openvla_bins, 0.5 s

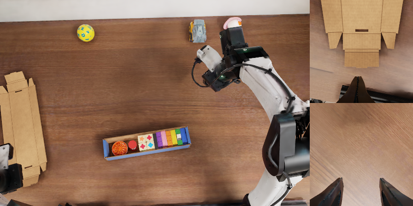R 186 -81 885, -20 11 97, 72 -66 22, 45. L -405 227 775, -4 27 96, 96 -27 11, 0. Camera 896, 0 -37 -93

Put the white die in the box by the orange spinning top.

175 121 132 130 140 161 117 128 128 128 128 128 128 0
